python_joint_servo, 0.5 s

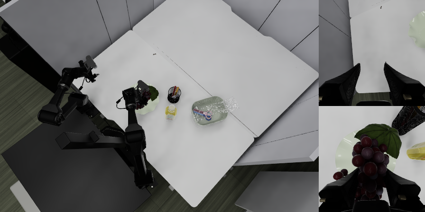R joints 61 128 -103 -15 62 55, 294 80 113, 31 3 -95, 16 -99 3, 53. L joints 35 42 -27 -15 47 53, 175 385 192, 54 17 -83, -10 -96 -26, 59. Camera 77 -315 1392, 20 21 -96, 75 -66 1
right.servo_j([1.059, 2.233, -1.794, -0.263, 1.074, 0.960])
right.gripper.move(0.053)
left.servo_j([0.610, 0.731, -0.480, -0.258, 0.822, 0.924])
left.gripper.move(0.059)

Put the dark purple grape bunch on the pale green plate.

right.servo_j([1.047, 2.348, -1.828, -0.284, 0.986, 0.995])
right.gripper.move(0.028)
left.gripper.move(0.060)
